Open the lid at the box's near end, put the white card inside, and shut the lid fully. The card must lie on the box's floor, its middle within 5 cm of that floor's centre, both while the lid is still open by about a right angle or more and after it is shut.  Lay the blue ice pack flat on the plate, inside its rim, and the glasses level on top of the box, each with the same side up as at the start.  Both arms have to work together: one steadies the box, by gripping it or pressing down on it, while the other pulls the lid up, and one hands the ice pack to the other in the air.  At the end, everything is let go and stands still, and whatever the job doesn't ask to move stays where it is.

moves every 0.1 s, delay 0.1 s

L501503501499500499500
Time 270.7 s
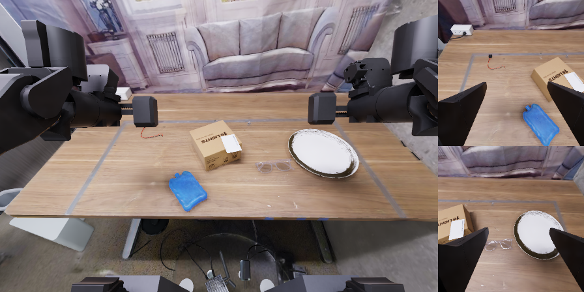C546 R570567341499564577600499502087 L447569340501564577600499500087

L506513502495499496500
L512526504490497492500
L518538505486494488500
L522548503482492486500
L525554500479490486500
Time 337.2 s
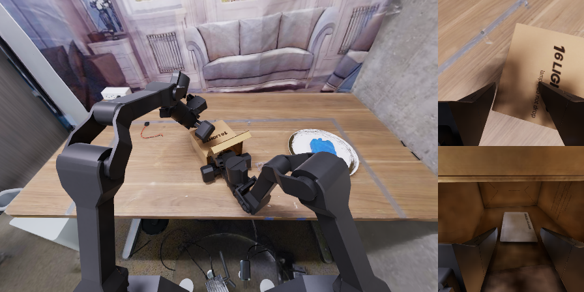C546 R500635363465525590593499537062 L484616377536586537571500430061

L500508498
L500506498
L500506498
L500507498
L500507498
L500508498
L499507498
L499507498
L500506499
L501506498
L500507498
L500506498
L500508498
L500507498
L500507498
L500507498
R502500494 L499507498
R505499489 L500507498
R505498486 L500506498
R505498486 L500507498
R505498487 L500506499
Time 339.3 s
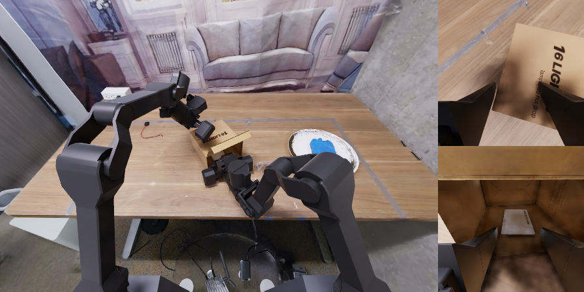C546 R501634359464525590593499537062 L484616377536586537571500430061

R505498488 L500507498
R506498487 L500506498
R505498486 L500507498
R505497486 L500507498
R505497488 L500507498
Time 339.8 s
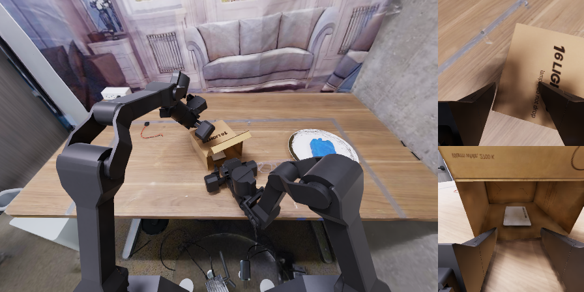C546 R503633353464525590593499537062 L484616377536586537571500430061

R511483485495499498495 L500507498
R516469481490497495495 L500507498
R520460481486495493494 L500506499
R520455483484494492494 L500507498
R520451484484494492494 L500507498
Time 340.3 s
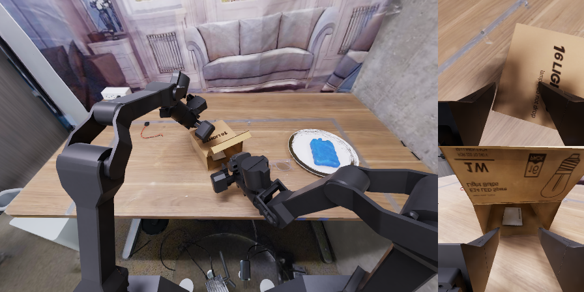C546 R510620344463540584591499541050 L484616377536586537571500430061

R520451483484495492494 L500506499
R515453495484495492494 L500506499
R511455507483496491494 L499506498
R504470512488498494494 L500507498
R498486511493499497494 L500507499
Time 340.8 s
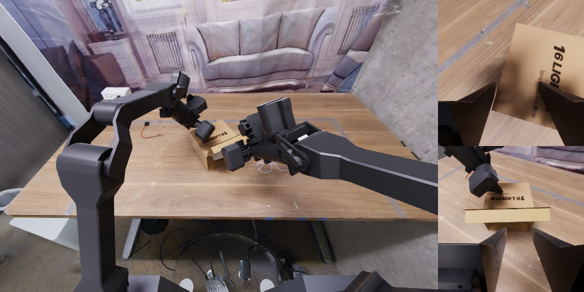C546 R518597343464566566587499549034 L484616377536586537571500430061

R496496512495499498494 L500507498
R497494512496499498494 L500507498
R497493512496499498500 L500507498
R497494512496500497500 L500507498
R496493513496500497500 L500507498
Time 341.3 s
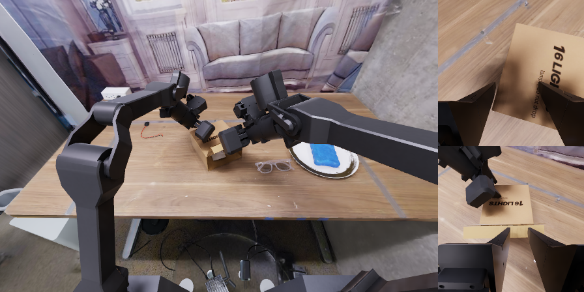C546 R516593349466573559587500550025 L484616377536586537571500430061

R498494510496499498500 L499507498
R497500510 L500507498
R496506511498500499500 L500507498
R494508511 L500506498
R494507511498500499500 L500508498
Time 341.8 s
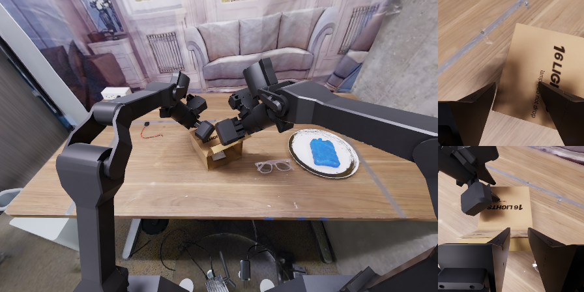C546 R514593354468577555586500550025 L484616377536586537571500430061

R494506509 L500507498
R498508502 L499507498
R503511496 L499506499
R504513493 L500507498
R504512493 L501506498
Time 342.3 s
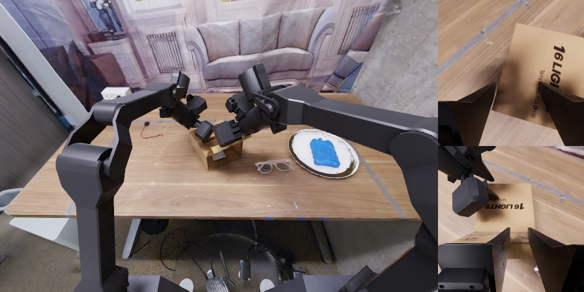C546 R513598356468578554586500550025 L484616377536586537571500430061

R504512493 L500507498
R503510495 L500507498
R504512494 L500507498
R505516492 L499507498
R505519490 L500507498
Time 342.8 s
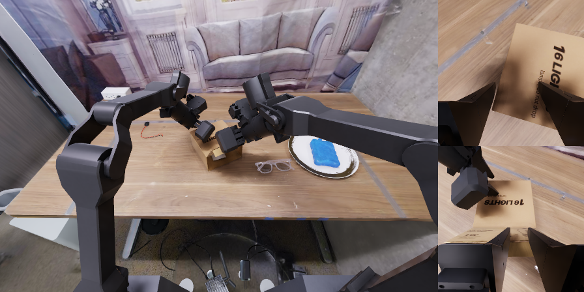C546 R515600353467576556586500550025 L484616377536586537571500430061

R505520491 L500506499
R505522491497500499500 L500507498
R504518492 L500505498
R503512494 L500507498
R504511495 L500506498
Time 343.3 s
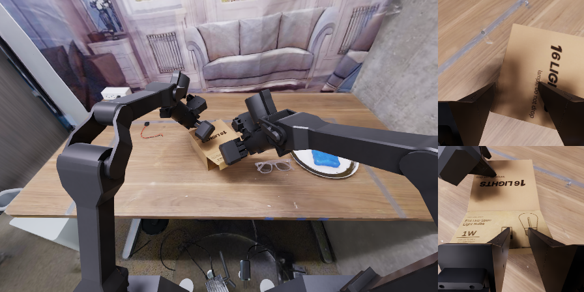C546 R517609349469578553587500550025 L484616377536586537571500430061

R504514494 L500507497
R503513494 L501506497
R502513494 L500506498
R502509496 L500506498
R501509498 L500506498
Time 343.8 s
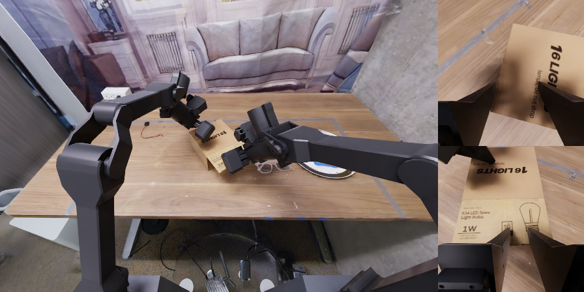C546 R519615346468578554586501550025 L484616377536586537571500430061

R500512500 L501506498
R500516500 L500505498
R500515500 L500505498
R500516500 L501507497
R501510500 L501505498
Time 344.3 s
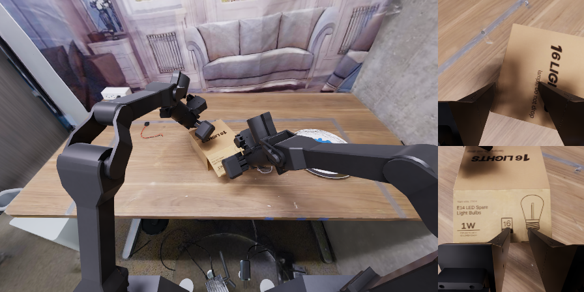C546 R519621346468578554586501550025 L484616377536586537571500430061

R499509502 L500505498
R497511505 L500506498
R496513507 L500506498
R496512506 L500506498
R497510505 L500507498
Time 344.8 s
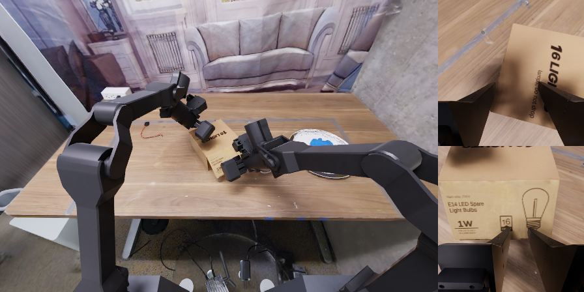C546 R518627348468578554587501550025 L484616377536586537571500430061

R497509505 L500506498
R498506503 L500506498
R498504503 L501506498
R497504505 L500506498
R497504506 L500506498
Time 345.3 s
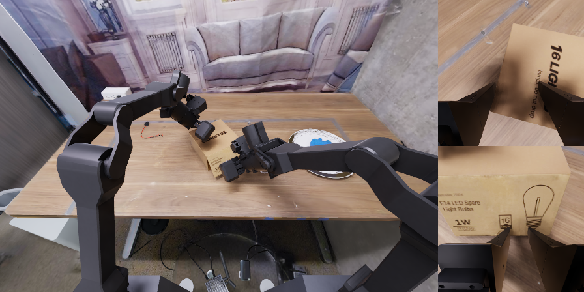C546 R517630350468578553587501550025 L484616377536586537571500430061

R496503505 L501506498
R497503505 L500506498
R497502505 L500506498
R498503504 L500505498
R498502504 L500506497
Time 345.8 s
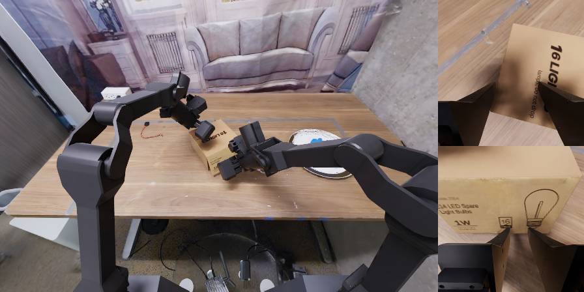C546 R515632352468578553586501550025 L484616377536586537571500430061

R499502504 L501507497
R499501503 L500507498
R498501503 L500506498
R498501503 L500506498
R498501504 L500506498
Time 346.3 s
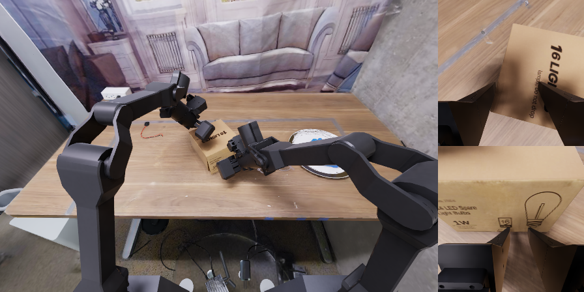C546 R514633354468578553586501550025 L484616377536586537571500430061

R498500504 L501506497
R497500504 L500506498
R498501504 L500506497
R498502504 L501506498
R498500503 L501506498
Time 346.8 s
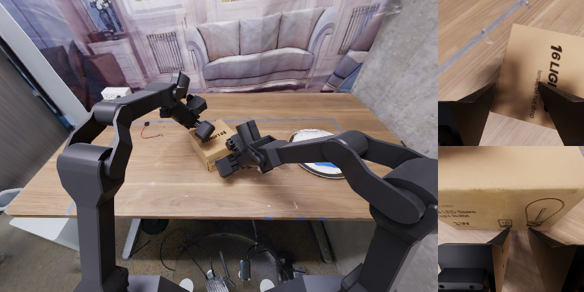C546 R513634356468578553586501551025 L484616377536586537571500430061

L500506498
L501506498
L501506497
L501506498
L500506498
L500506498
L500506498
L501506497
L501506498
L500505498
L500506498
L500506498
L501506497
L500506498
L500506498
L500506498
L501506498
L500506498
L500505498
L501506497
L500507498
L501506498
L500506498
L500506498
L500506498
R499500501 L501506497
R498499504 L500506498
R499499504 L500507498
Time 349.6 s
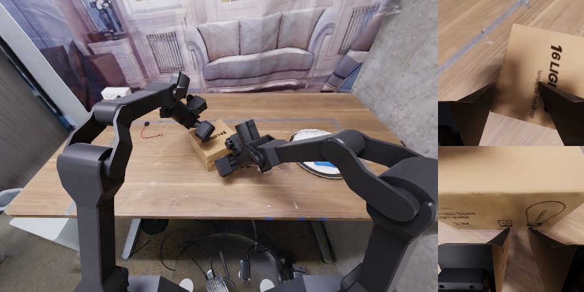C546 R513634356468578553586501551025 L484616377536586537571500430061

R498501502 L501505498
R498500503 L500506498
R500500500 L501506498
L501507497
L501506497
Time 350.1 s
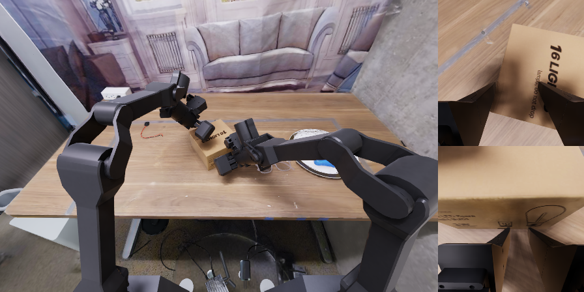C546 R512634357468578553586501550025 L484616377536586537572500430061

L500507498
L500506498
R502498496 L501502497
R507495492500499499500 L500498497
R508493489 L501495498
R508493490500498499500 L499493498
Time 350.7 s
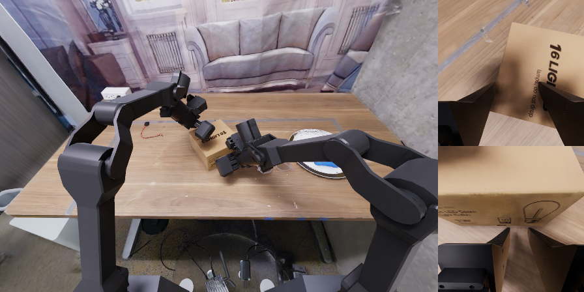C546 R513633356468578553586500550025 L484616377535586536572500430061

R506495493 L500493500
R505496497499497499507 L500491499
R507496499499495499507 L499487498500499500500
R508495499499494499500 L498486497500498500500
R508495500500494498500 L498484498501497500500
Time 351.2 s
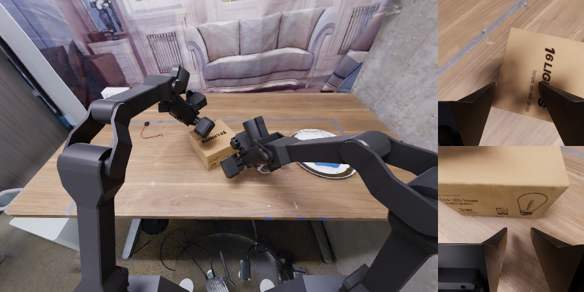C546 R518630353467580550583500555033 L484611376535587535572499430061

R508495500500494498500 L498484498501497500500
R508496499499494498500 L498485498501498500500
R507496500499494498506 L495489494501496499500
R507497500500495498506 L492492491501495499500
R507497499500495499500 L491495490500494499500
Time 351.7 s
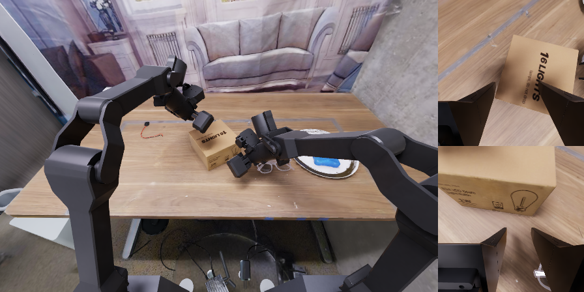C546 R522628353464582546577498564037 L482604374533586538575500434061

R507497499500495499500 L491493490501494499500
R507497500499494498500 L491493490501495500500
R507497500499494498500 L490494490501495500500
R506498499499495499500 L491495491501495499500
R506498499500496499507 L491496491501495499500
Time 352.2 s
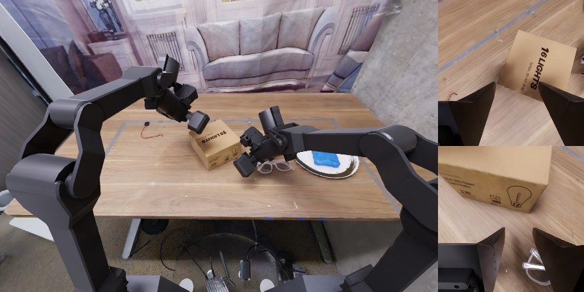C546 R525627352462583541571497570039 L478601370530585543581501441061

R506497500500495499507 L491496490501495499500
R507498500500495498500 L491496489501495500500
R507499499499495498500 L491496489500495499500
R507499499499495498500 L490496489500495499500
R506498500500495499500 L490497489501495499500
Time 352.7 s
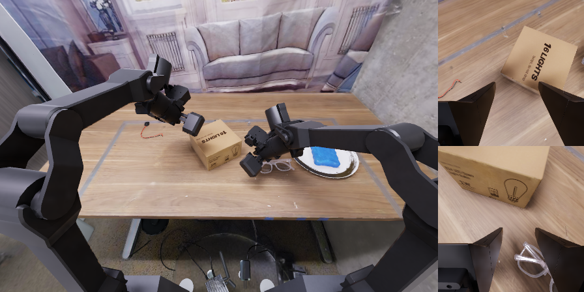C546 R529626352461584537565496576046 L473599365527584546586501449061

R507499500500495499500 L490497489501495500500
R505500500500496499500 L493496492501496500500
R505499500499496499506 L492497492500496500500
R506499499499496498506 L491496491501495499500
R507499499499495498500 L491496489501495499500
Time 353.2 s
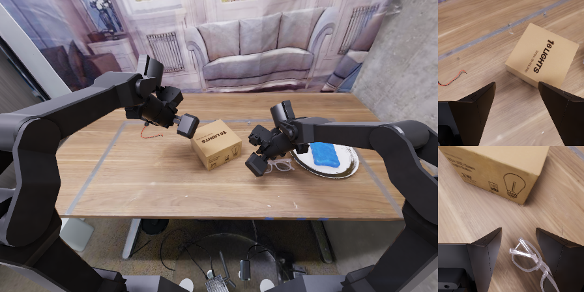C546 R532625352460585534559496580050 L469597360524583550589501455061

R507499500500495499500 L491496489501495499500
R506499500500495499500 L490495489501494500500
R507499499499495498500 L490496489500494500500
R507499499499495498500 L490496489500495499500
R505499500500497499500 L494497493500497499500
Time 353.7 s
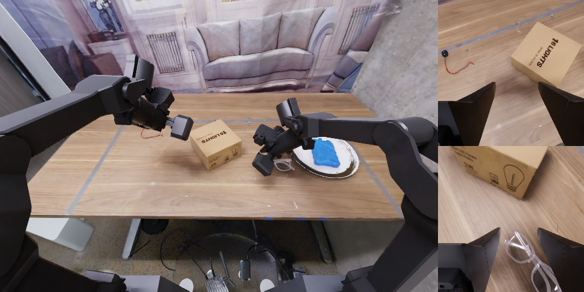C546 R535625352460587529552495585052 L464594355520582553593501464061

R504499500500497499506 L494497493501497499500
R505498500500495499506 L492496491501495500500
R507499500499495499500 L491496489501494500500
R508499500499495498500 L491494490501494499500
R507499499499495498500 L490496490500495499500
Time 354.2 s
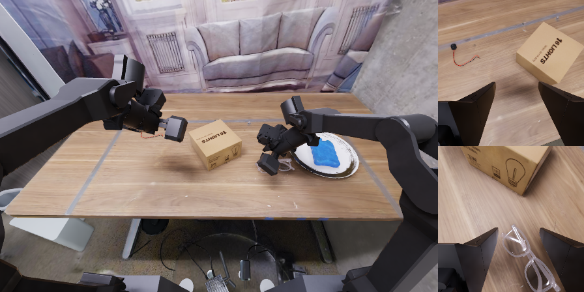C546 R539624352459588526546495589059 L460592351516581556596501471061

R507499499500494499500 L490495489501495499500
R507499500499495499500 L491496489501495500500
R504499500500497499500 L495497493500497500500
R505499500500497499507 L494497493500497500500
R506499500500496499507 L491496491501495499500
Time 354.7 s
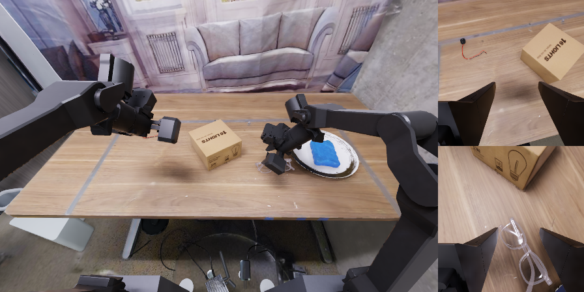C546 R542624351459589521539496592060 L456590346513580558598501478061

R508499500499495498500 L490495489501494499500
R508499500499495498500 L491496489501495500500
R508499500499495499500 L491496489501495500500
R507499500500495499500 L491497489501495500500
R508499500500495499500 L491495489501495499500
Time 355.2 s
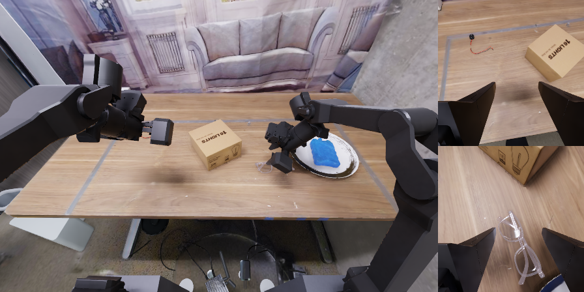C546 R545623351460590517531496595066 L452587341508579561599500486061

R505499500500496499500 L494498492500496499500
R505499499499496499500 L494498492500496500500
R507499500499496499500 L492497490500495500500
R509499500499495499500 L490496489501495500500
R508499500499494499500 L491496489501495499500
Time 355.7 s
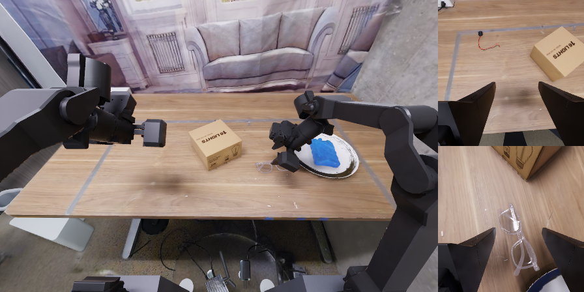C546 R549623351460591513524497597066 L448585337504578562600500494061

R508499499500494499500 L490496489501495499500
R508499499500495499500 L491496490501495500500
R507499500499496499500 L492497491500495500500
R505498500499497499500 L494497492500496500500
R506500500499496499500 L496498495
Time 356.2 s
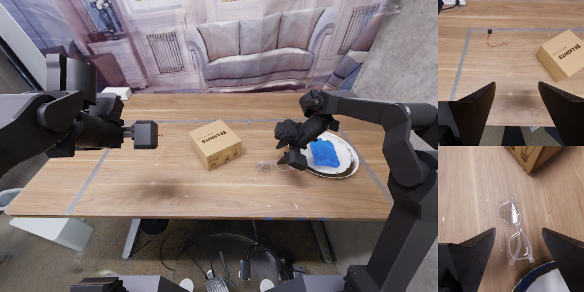C546 R553622351460591509516498599066 L444583332499577563600500502061

R508501500499494499500 L499499499
R509501500500494499500
R508500500500494499500
R508501500499495499500
R506500500499496500500
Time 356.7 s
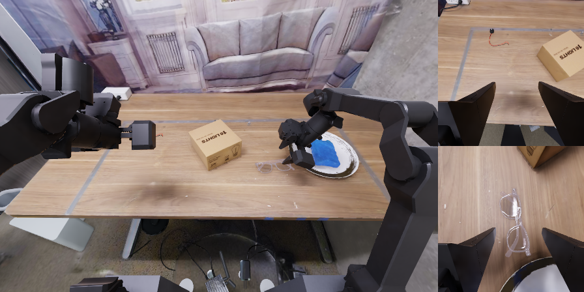C546 R557622351461592504506498600066 L443582331498577563600500504061

R506500500500496500500
R504501500500497500500
R503502500500497499500
R502503501500497500500
R502503500499496500500
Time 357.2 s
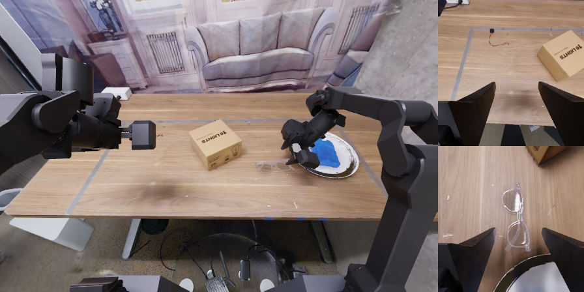C546 R559623351461592501501499600066 L443583331498577563600500504061

R503503499499496500500
R503503500499496500500
R502504500499496500500
R502504500500496499500
R503505499500496499500
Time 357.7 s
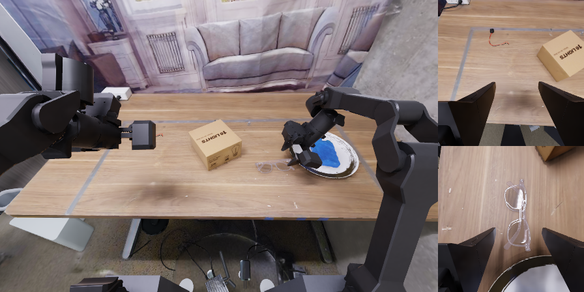C546 R560625351461592497494501600066 L443582331498577563600500504061

R503504500500496500500
R502504500499497500500
R501501500
hold
hold
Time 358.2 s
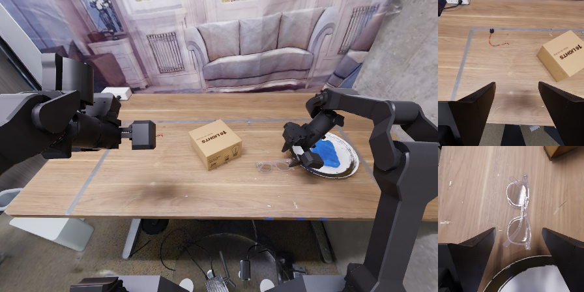C546 R561626350462592495489501599066 L443582331498577563600500504061

hold
hold
R501506500
R500512500
R501515500
R500514500
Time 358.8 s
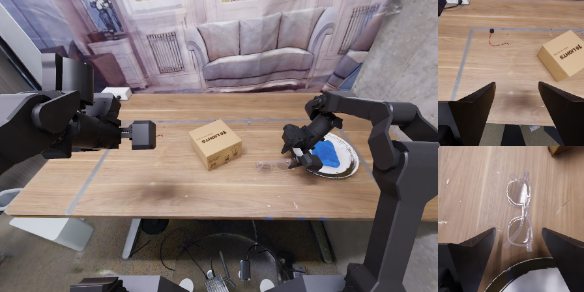C546 R561629350462592494489501599066 L443582331498577563600500504061

R500513500
R500513500
R500513500
R501511500
R500507499
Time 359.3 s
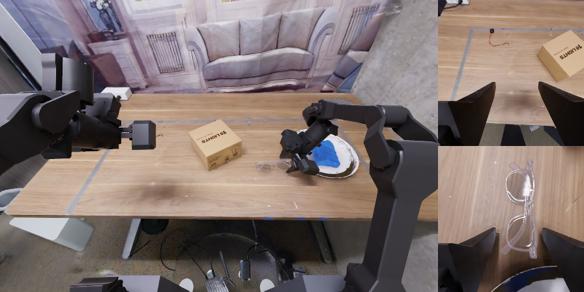C546 R562635350462592494489501599066 L443583331498577563600500504061

R500506499
R500507500
R500506500
R500502500500500500495
R500502499500500500495
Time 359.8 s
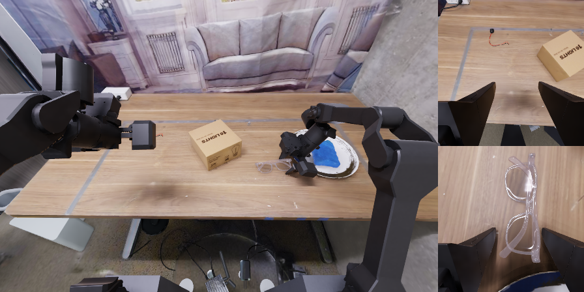C546 R562638350462592495489501599064 L443583331498577563600500504061

hold
R500502498
R500502499
R500502498
R500501499499500500495
R500502499499499500495
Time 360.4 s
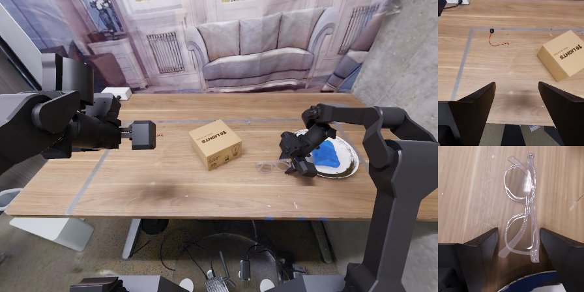C546 R562637351462592496489500599059 L443583331498577563600500504061

R500502499499500500495
R500501499500500500495
R500501500500500500495
R500501500500500500495
R500501500500500500495
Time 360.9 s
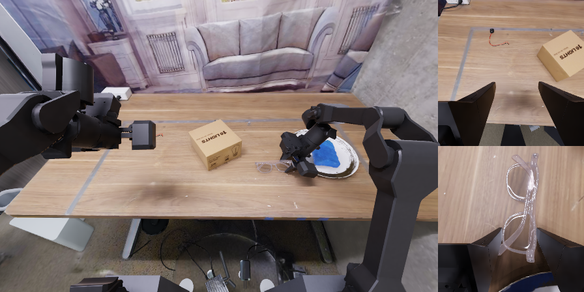C546 R562638350461592495489501599048 L443583331498577563600500504061

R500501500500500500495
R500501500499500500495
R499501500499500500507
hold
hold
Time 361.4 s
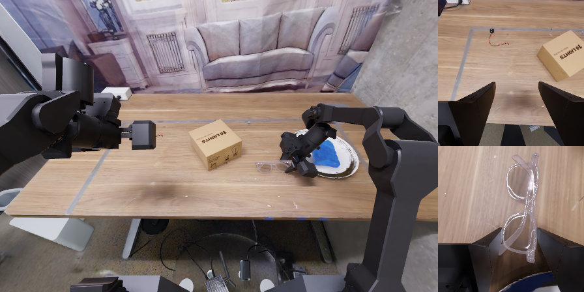C546 R562638350461592494489501599047 L443583331498577563600500504061

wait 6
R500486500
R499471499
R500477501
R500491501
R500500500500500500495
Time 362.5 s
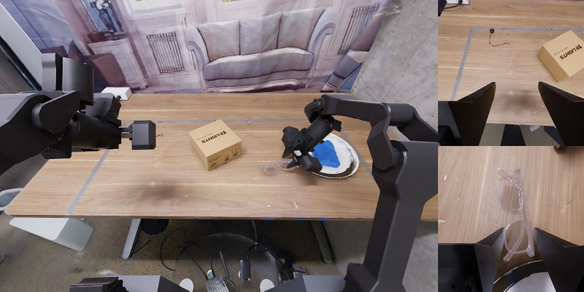C546 R562631350462592494489502599042 L443583331498577563600500504061

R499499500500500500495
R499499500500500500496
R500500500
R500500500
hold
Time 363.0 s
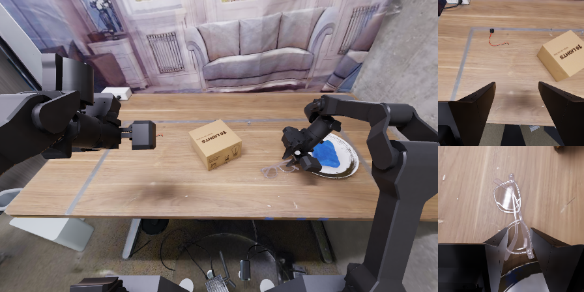C546 R562631350462592494489502599033 L443583331498577563600500504061

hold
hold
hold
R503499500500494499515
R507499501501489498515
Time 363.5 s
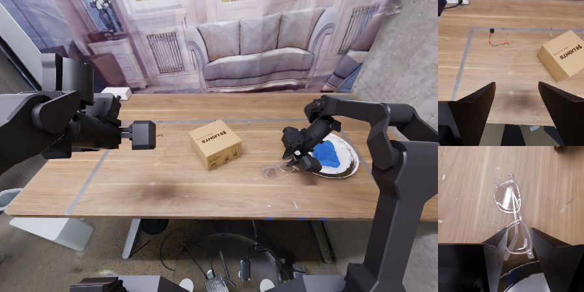C546 R562631350462592494488501599037 L443583331498577563600500504061

R508500500501486498519
R508501500500487497511
R506503501500489498513
R504506500500493499505
R502506500500495500500
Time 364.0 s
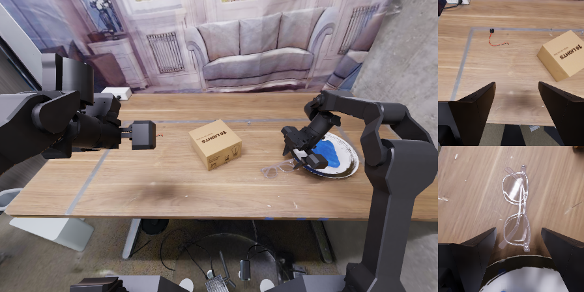C546 R565631351466593487468501595067 L443583331498577563600500504061

R501506500
R501506500
R501506500
R500505500
R500505499
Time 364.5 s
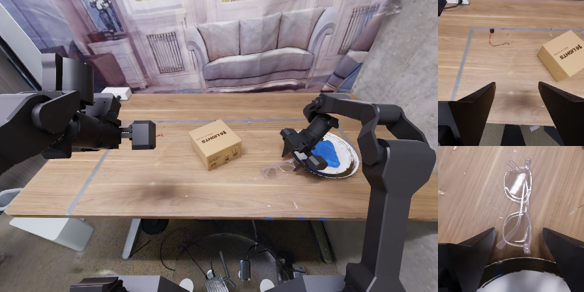C546 R566634351467593487465501594067 L443583331498577563600500504061

R500505500
R500506500
R500506500
R500504499
R500504499
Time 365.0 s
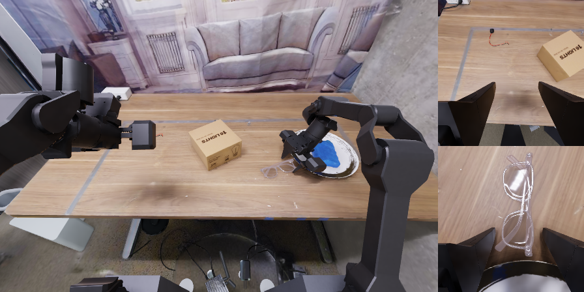C546 R566636351467593487465501594067 L443582331498577563600500504061

R500504499
R500505500
R500505500
R500503499500500500495
R500502499500500500495
